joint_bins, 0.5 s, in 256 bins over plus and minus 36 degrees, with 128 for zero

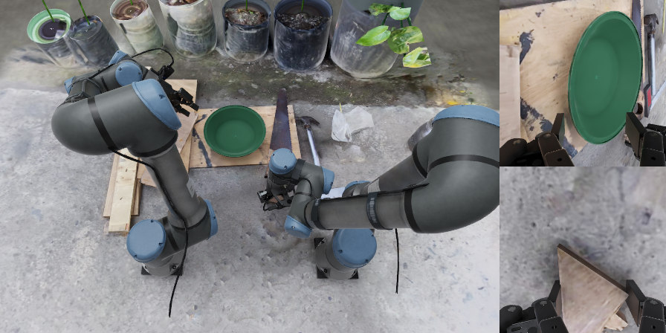R joints -20 -81 -152 -37 90 226, 218 -89 14, 0 -1 -100, -40 92 -1, 60. L joints -64 -108 -102 -92 54 46, 523 239 146, -12 -72 -68, -12 -67 73, 60. Camera -196 4 1071, 46 0 -89, 2 -100 1

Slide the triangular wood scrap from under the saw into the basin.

129 150 136 98 128 129 107 128 128 128 128 128 128 175
